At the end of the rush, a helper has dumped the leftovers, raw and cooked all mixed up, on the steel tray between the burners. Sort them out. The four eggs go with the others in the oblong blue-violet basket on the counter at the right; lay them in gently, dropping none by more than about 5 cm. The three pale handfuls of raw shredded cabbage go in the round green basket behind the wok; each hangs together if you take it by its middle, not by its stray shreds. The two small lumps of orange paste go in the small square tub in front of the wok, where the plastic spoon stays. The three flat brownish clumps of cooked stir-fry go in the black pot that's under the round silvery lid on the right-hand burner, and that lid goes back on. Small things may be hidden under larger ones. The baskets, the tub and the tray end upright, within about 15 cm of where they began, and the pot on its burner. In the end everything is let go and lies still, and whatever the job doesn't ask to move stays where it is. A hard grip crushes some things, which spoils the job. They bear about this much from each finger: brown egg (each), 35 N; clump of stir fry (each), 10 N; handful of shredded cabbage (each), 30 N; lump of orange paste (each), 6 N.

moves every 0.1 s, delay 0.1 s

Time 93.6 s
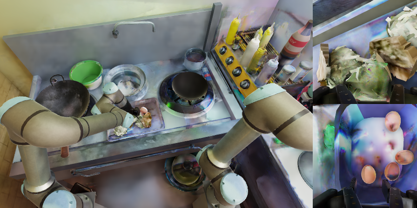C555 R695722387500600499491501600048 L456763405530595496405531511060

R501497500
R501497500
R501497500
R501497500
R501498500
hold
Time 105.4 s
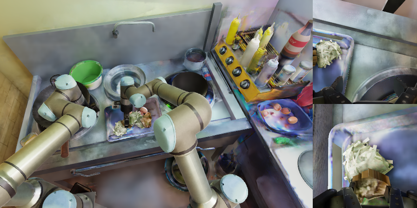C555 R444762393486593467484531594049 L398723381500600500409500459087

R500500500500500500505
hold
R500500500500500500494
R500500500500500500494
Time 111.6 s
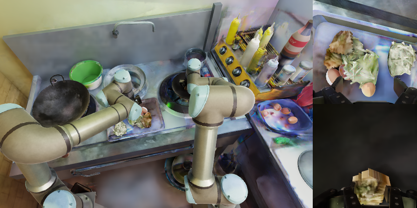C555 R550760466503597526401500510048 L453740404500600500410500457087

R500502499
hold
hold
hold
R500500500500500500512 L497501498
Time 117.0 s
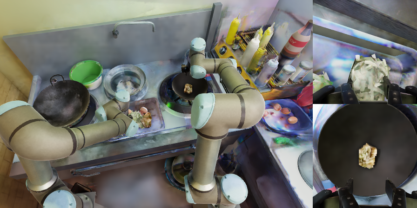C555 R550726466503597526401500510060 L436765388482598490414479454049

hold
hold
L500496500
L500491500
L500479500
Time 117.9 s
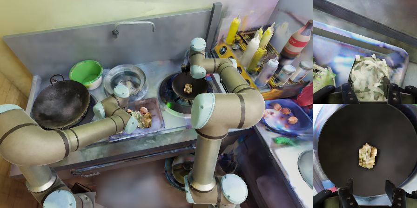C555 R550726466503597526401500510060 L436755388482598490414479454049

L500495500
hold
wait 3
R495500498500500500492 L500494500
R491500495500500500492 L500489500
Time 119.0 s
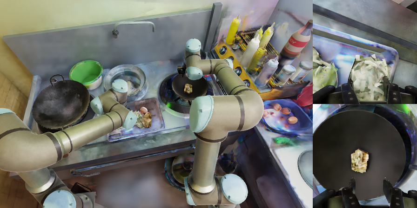C555 R540726460503597523401500515052 L436742388482598490414479454049

R434501463490521502500 L485438525502504498500
R432500462488525502500 L478446535502504498500
R431500461486530501500 L468463552503505498500
R432503461485532499500 L464474560503506497500
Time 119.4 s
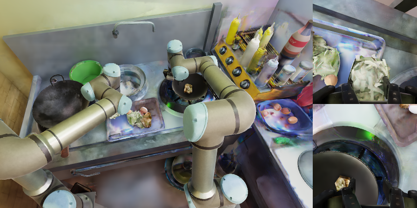C555 R516725445506600508410502543052 L428721399484598494411482458049

R432505462486533497500 L459490567504507497500
R431507462486533495500 L459496568504508497500
R431513462486531494500 L458501569505508497500
R432517462487530493500 L458501569505509497500
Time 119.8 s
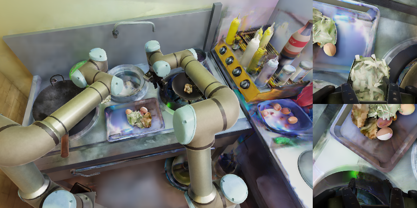C555 R492727431510599487435517574052 L413718423487599500407488466049

R436525464489524494500 L458502569505509497500
R440529466492520494500 L458502568505509497500
R452530473495512496500 L459502568505509497500
R461528478497508497500 L459501568505509497500
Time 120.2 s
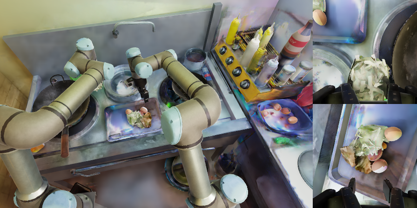C555 R470736418512596473459529586052 L397718448491599508403494476049

R476521486498503499500 L459501569505509497500
R483515491 L458502569505508497500
R493508496 L458506568505507498500
R497505498 L458509568504506499500
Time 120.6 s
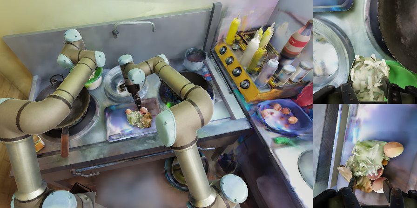C555 R463741414512595472461531587052 L381718472496599515401498486049

R500503500 L461522562503506499500
R500503500 L464533558503505499500
R500503500 L473554543502504499500
R500503500 L480565534502502499500
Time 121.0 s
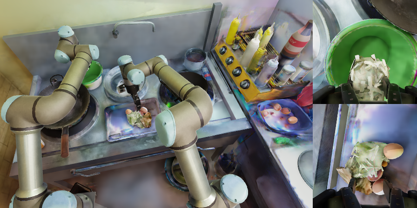C555 R463741414512595472461531587052 L367729493498598520400499492049

L489571517
L494568509
L498557501
L499547500
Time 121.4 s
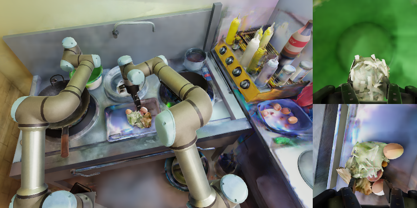C555 R463742414512595472461531587052 L365752498499598521400500493049

L500530500
L500523499
L500511499
L500507499
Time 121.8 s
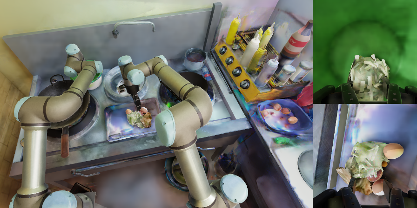C555 R463742414512595471461531587052 L365760497499598521400500493049

L500503500
L500503500
L500503500
L500503500
L500502500
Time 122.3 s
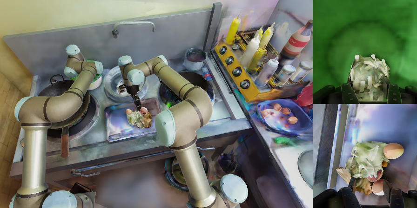C555 R463742414512595471461531587052 L365761497499598520400500493049

hold
hold
hold
R500504500 L500500500500500500518
R500508501 L500500500500500500518
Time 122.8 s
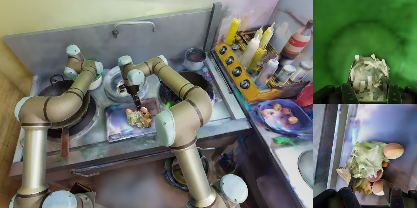C555 R463742414512595471461531587052 L365761497499598520400500493049

R500520502 L500500500500500500518
R500529502 L500500500500500500506
R501539500 L500496500
R502541497 L500491500
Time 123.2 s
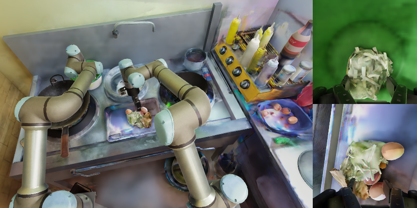C555 R463751414512595471461531587052 L365761498499598520400500493067

R503535495 L500478500
R503527494 L500466500
R502517496 L500450500
R502513496 L500442500
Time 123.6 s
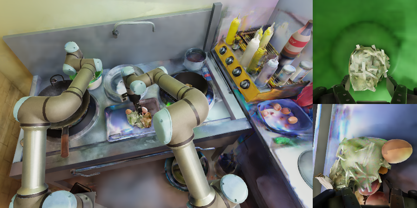C555 R464762413512595471461531587052 L365752497499598520400500493067

R501506498 L500435500
R501503499 L500436500
L500445500
L500453500
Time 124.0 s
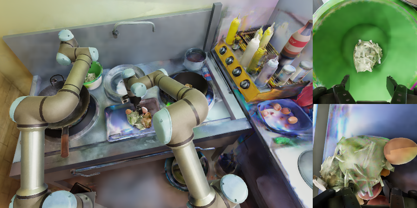C555 R465764412512595471461531587052 L365730498499598520400500493067

L500469500
L500479500
L500490500
L500496499
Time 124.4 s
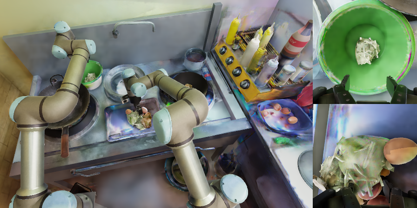C555 R465764412512595471461531587052 L365721498499598521400500493067

hold
hold
hold
hold
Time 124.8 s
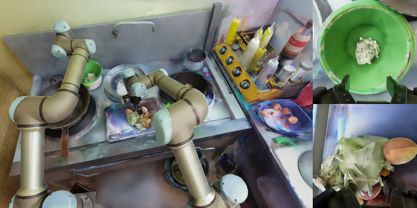C555 R465764412512595471461531587052 L365722498499598520400500493067

R500500500500500500491
R500500500500500500491
R500500500500500500492
hold
hold
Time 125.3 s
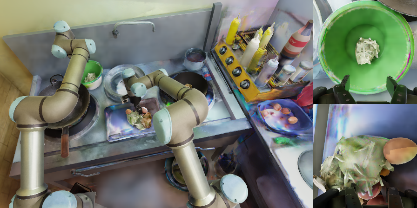C555 R465764412512595471461531587044 L365721497499598520400500493067

hold
R500496503
R499493505
R499487506
R500484504
R500480503
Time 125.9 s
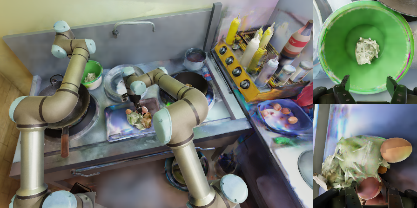C555 R464761414513595471462532587044 L365721497499598520400500493067

R500477502
R500479501
R500483500
R500489501
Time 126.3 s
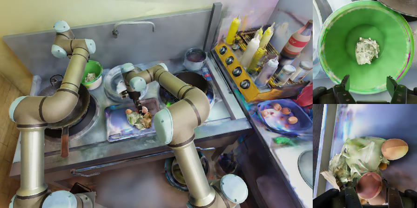C555 R465754414513595471462532587044 L365721497499598520400500493067

R499494501
R499497500
R500498500
hold
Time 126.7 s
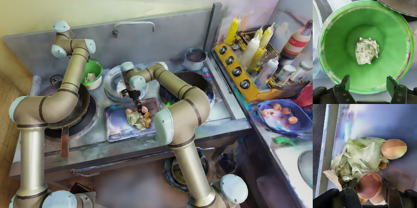C555 R464753414512595471462531587044 L365721497499598520400500493067

hold
hold
hold
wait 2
R500495500 L504500496500500500521
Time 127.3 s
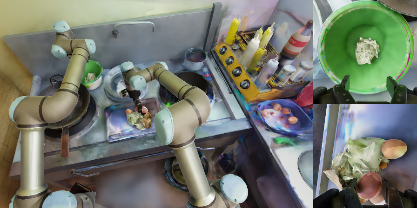C555 R464753414512595471461531587044 L365721497499598520400500493067

R500489500 L507500492500500500521
R500475500 L518500481500500500521
R499464501 L526500474500499500508
R504449500 L538500459499498500500
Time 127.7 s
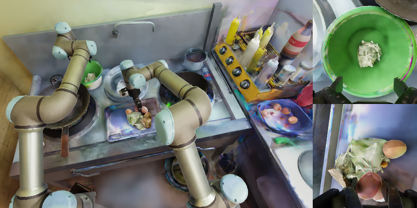C555 R465746414512595471462531587044 L370722492499598520400500493087

R509440499 L545499452498497499500
R525441496502501500500 L551499444497495499500
R537447495 L553499444497493499500
R557463491502502500500 L554500442496492499500
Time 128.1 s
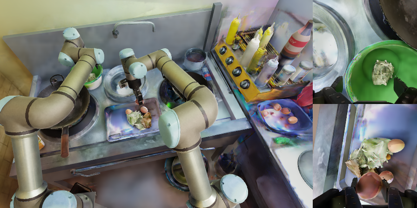C555 R472726413512595473462530588044 L387721473498599517401501487087

R566473490502502500500 L554500442496491498500
R574488487503503500500 L555500442495490498500
R574494488503503500500 L555500442495490498500
R576500487503504501500 L555501442495490499500
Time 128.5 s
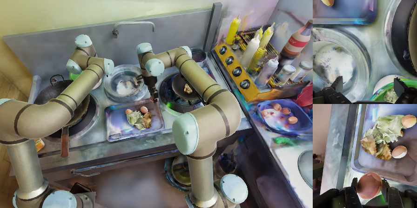C555 R497719410511596475465527590044 L408721453499599511403502475087

R576500488503504501500 L554501441495490499500
R576500487504504501500 L554505441495490499500
R575500488504503500500 L554507441495490499500
R575500488504504500500 L553516442495491499500
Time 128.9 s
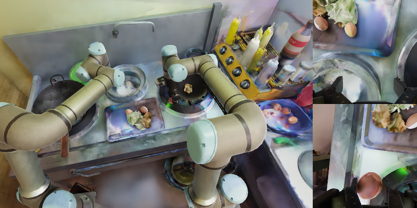C555 R525719406509597479469522592044 L428722432499600505407501463087

R575500488504504500500 L552521444496492499500
R576500488504505501500 L548531449497494500500
R576500487504504501500 L545536453498495500500
R576500488504505501500 L535537463498497500500
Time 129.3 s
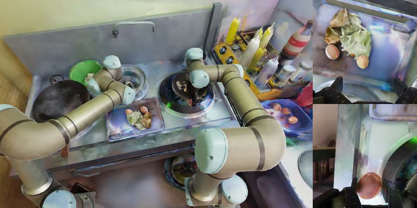C555 R553719402507598484474517595044 L446732413499600501411500455087

R575500488504504501500 L527533470
R575500488504505501500 L517523481
R575501487504504501500 L512518487
R576501487504504501500 L505509495
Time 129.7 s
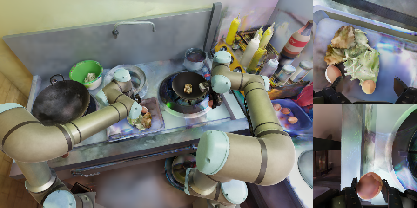C555 R580718399505599489479512597044 L454741405500600500411500454087

R576501488504504501500 L503505498
R576500488504504502500 L501502499
R575500488504504502500 L501502499
R575500487503504501500
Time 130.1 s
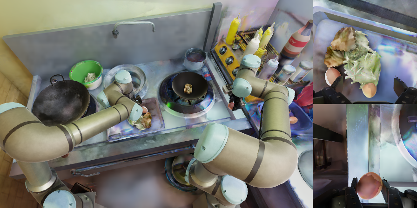C555 R608718395503600494483507598044 L454742405500600500411500454087

R575501487503504501500
R576501488503504501500
R576500488503503501500
R576500488502503501500
